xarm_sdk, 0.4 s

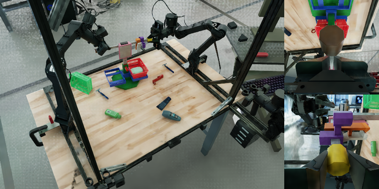R 150 -177 286, -9 100 1, 2 1 -100, 23. L 197 76 290, -11 -68 -72, 98 -18 2, 6. Camera -791 462 1036, 57 -36 -74, -53 -85 0
right.set_servo_cartesian([150.3, -177.3, 285.5, -89.5, -1.1, 5.0])
right.set_gripper_position(250)
left.set_servo_cartesian([197.3, 75.5, 290.0, 178.6, 43.6, 78.6])
left.set_gripper_position(63)

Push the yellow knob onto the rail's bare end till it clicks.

right.set_servo_cartesian([151.3, -169.7, 286.5, -89.3, -0.9, 4.9])
right.set_gripper_position(0)
left.set_servo_cartesian([197.5, 75.6, 290.0, 178.6, 43.7, 78.5])
left.set_gripper_position(0)
